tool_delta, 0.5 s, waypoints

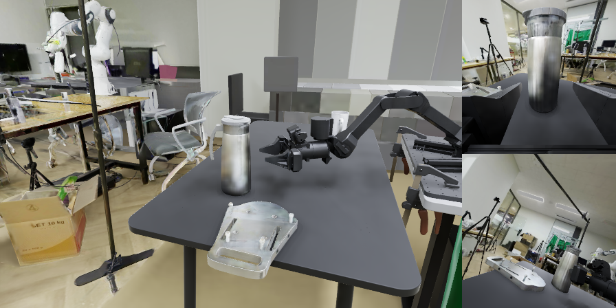R 106 309 874, -99 5 -10, -10 0 100, 86. Camera 426, 0 33 94, 100 1 0

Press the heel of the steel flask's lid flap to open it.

R501500564500500500501
